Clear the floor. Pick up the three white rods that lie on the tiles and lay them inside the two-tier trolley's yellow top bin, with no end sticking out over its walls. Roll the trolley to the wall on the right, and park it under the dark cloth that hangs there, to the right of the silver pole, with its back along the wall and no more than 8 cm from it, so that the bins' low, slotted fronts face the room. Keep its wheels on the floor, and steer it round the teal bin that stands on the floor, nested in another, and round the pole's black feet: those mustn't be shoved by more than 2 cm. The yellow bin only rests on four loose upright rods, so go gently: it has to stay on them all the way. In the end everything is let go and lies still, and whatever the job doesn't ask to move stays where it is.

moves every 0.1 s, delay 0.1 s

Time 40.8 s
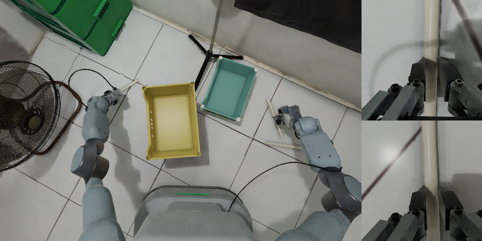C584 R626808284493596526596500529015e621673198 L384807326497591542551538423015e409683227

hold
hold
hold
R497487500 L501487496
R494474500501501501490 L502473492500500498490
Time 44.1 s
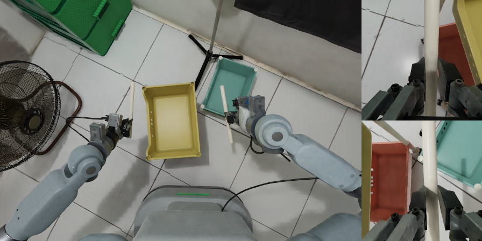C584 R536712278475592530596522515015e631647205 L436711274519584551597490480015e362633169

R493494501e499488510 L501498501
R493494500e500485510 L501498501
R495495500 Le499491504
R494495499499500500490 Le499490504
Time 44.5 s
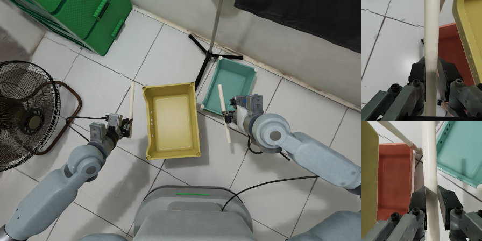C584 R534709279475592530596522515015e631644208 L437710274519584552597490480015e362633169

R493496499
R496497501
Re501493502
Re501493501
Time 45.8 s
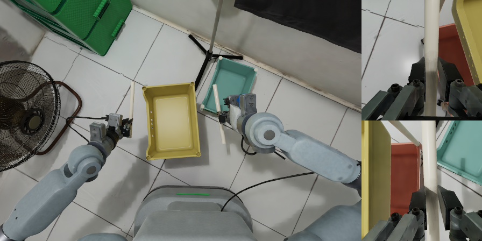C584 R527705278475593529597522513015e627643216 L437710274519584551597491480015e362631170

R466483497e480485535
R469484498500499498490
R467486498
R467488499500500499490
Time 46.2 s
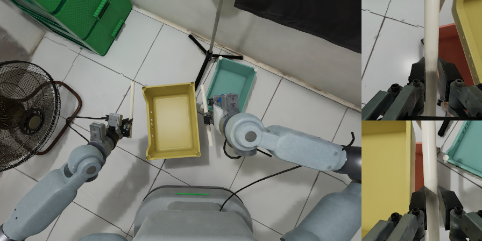C584 R513699276476593528597521513015e618639230 L437710274519584551597491480015e362631170

R467493498e471483532
R465497497500500498490e469479531
R468504498500501497490
R468511497
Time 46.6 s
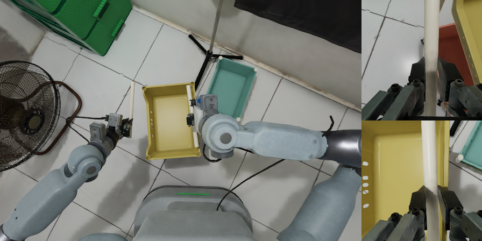C584 R499696275478594528597519512015e605635243 L437710274519584551597491480015e362631170

R470515498500501498490
R470517497499502497490e464492522
R468513496499502497490e462487521
R468507499500502497490
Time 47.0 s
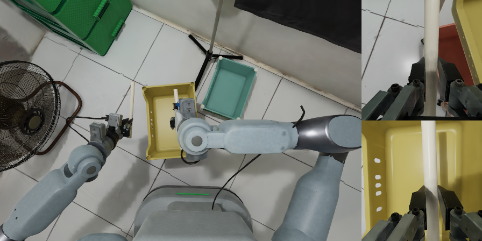C584 R485702273481594527598517510015e590635252 L437710274519584551597491480015e362631170

R470512498
R472518499499502499490
R480527499e474503507
R486531499500501499490e480504505
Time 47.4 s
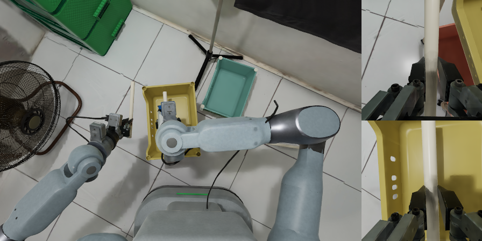C584 R473708272484595526599515507015e577635257 L437710274519584551597491480015e362631170

R496520501
R497518499
R497520501
R498523498
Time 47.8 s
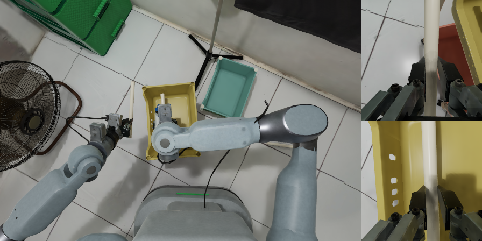C584 R470717272485595527599514507015e572637258 L437710274519584551597491480015e362631170

R498513499
R499510500
R499510501
R500511499
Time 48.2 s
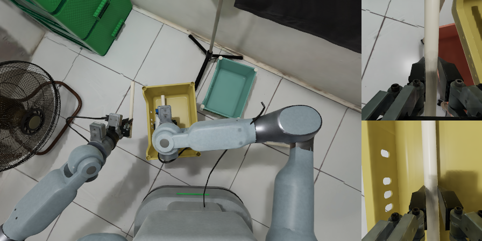C584 R470723272485595527599514506015e571640257 L437710274519584551597491480015e362631170

R499509499
R499508500e496499501
R499508500e496499501
R500507501
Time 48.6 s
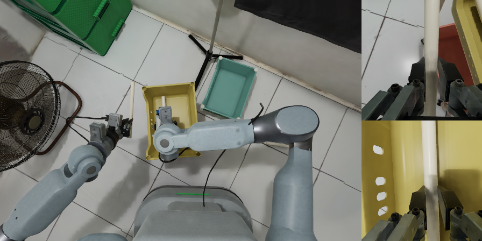C584 R470727271485595527599514506015e571641257 L437710274519584551597491480015e362631170

R499506500
R499504500500500499515
R499501500500500499515
R500500500500500500512
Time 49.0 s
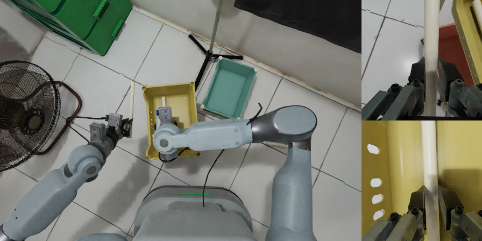C584 R470729272485595527599513506021e570642257 L437710274519584551597491480015e362631170

hold
hold
hold
hold
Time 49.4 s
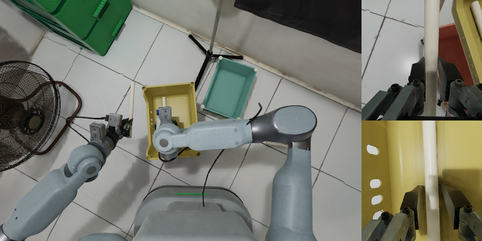C584 R470729272485595527599513506028e570641257 L437710274519584551597491480015e362631170

R502486498500502500500
R505471497500505500500
R509464498502506502500
R514466497503506502500
R517468495502506501500
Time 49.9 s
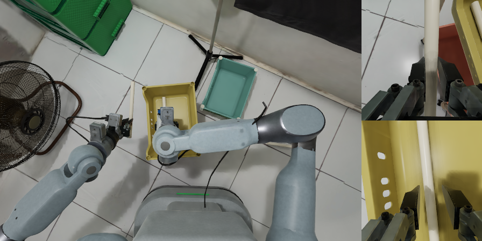C584 R473718271487595529599514499028e573637257 L437710274519584551597491480015e362631170

R509478496501503501500
R514480497502504502500
R523478495502507503500e522481495 Le499494503
R525474495503508503500e524476494 Le499493503
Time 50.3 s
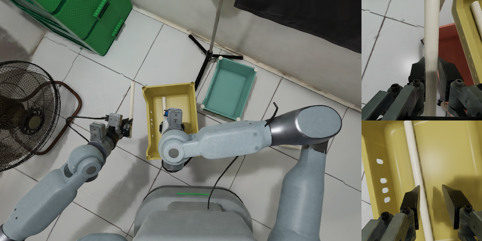C584 R479709269487594532598517491028e579633256 L437710274519584552597490480015e362631170

R515483497502504501500
R518486495501504501500
R527483495502507502500
R519488496502505502500
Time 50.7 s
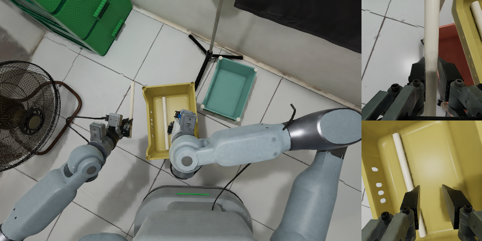C584 R488701268487593535596520482028e587627254 L437710274519584551597491480015e361629171

R518491495501505502500e518487492
R527489496501508502500e525487487
R534490496502509502500 L509493498500497495490
R533494493501509503500 L518486497499495490490
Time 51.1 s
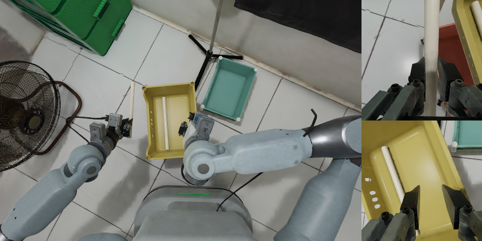C584 R499697266488592538593523473028e597623249 L437710274520583551597489481015e362630170

R534500493500509502500 L519483498501494486490
R534503493499509502500 L516484500504492484490
R533509492498509501500 L514489497504491483490
R532512493497509501500 L514491496504491483490e507510470
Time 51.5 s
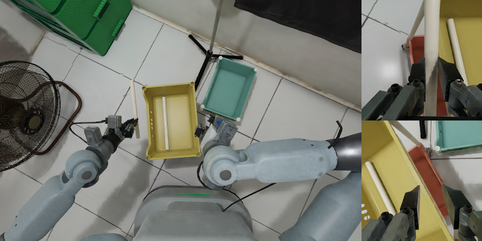C584 R513697264491591539588526460028e609623240 L445703273532576556594469490015e363634162

R531516494497509501500 L513494496504491484490e507506472
R530519494496509501500 L512495496504492485490
R528521493495509501500 L514497495504492484490
R528522493496509501500 L514498495504491483490
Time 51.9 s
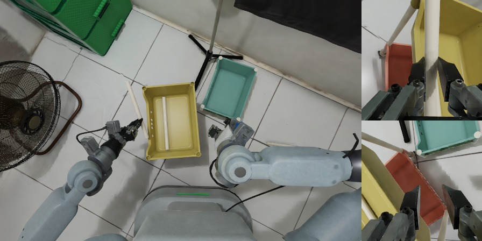C584 R525703262494593536581525448028e619626231 L451700273541563566585447498015e366639151

R527524493496509500500 L518502493503491483490
R527525493495508500500 L520504493502492483490
R526525496495508500500e513515477 L526510491499497488490
R527526495495509500500e512516478 L529516492496500494490
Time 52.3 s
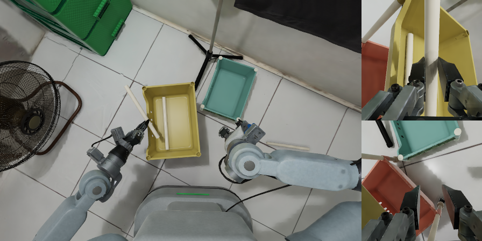C584 R536713260498595531574522437028e626630221 L459700271546549574569428504015e369642147

R525526495495509500500 L531519492493505501490
R525526496496508499500 L529520491490510506490
R525527496496508499500 L526512493489512509490
R526527495495509499500 L522508495489512510490e504531531
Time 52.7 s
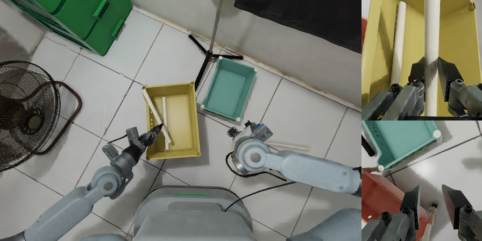C584 R546723258501597525566518427028e630634213 L471707267551559563571430507015e364641165

R526527495495509499505e506513482 L524498496489513508490
R525527495496509499505e506514482 L525489498489512505490
R525527494496509499508 L523492500489511504490
R526526496496509499506 L523499499488511503490
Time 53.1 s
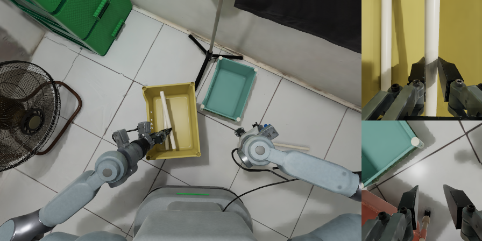C584 R556734256505598519557513419033e633638207 L480709262553575539580440506015e368658177

R527526495496509499508 L516515500491508501490
R527527495497509498505e503511485 L509527503495504500490
R527527494497509498507e502513485 L503535499496501501490
R527526494497509498505 L502533499e501501500
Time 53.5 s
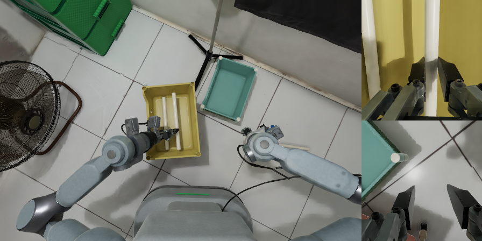C584 R566744254508599513547508412042e634641202 L487715262555580526582442505015e375669187

R528525495497509498508 L501528498e497495500
R528524494497509498506 L498523499
R529524493498510497508e501512486 L498514500499500500514
R529524493498510497505e500514485 L499509499499501500508
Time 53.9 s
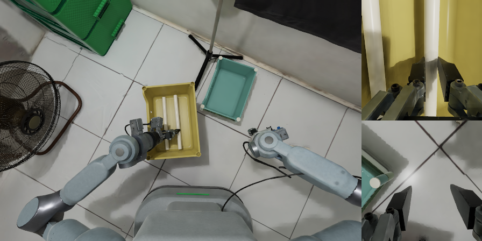C584 R577754252512599509535504407050e635643198 L487725262555580525582442505015e375669187

R529524492498510497507 L499504500500500500513
R530523494499510496505 L500502500500500500507e495491506
R530523493499509497508 L500502500500500500505e495489508
R529522493498509497506e499513487 L499501500
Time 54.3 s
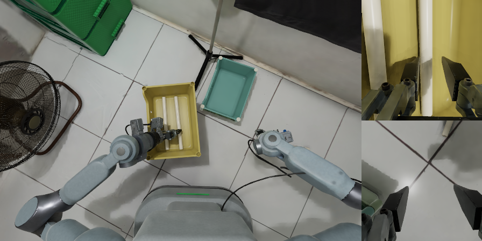C584 R588764250517598505522501403058e635647193 L487726261555580524581442505027e374668187

R531522493498510496508e498516485
R528523494499510497505
R530522493500509496508
R530522493500509496506 Le496491507
